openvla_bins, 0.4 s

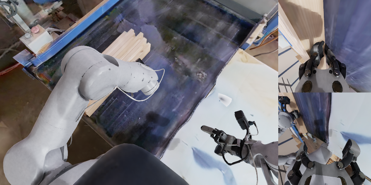R 272 175 672, -49 -7 87, 61 69 40, 121. L -88 -60 915, -46 -6 89, 61 70 37, 0. Camera 832, 0 -36 -93

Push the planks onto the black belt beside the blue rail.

128 128 128 128 128 127 255 92 100 138 128 128 128 0
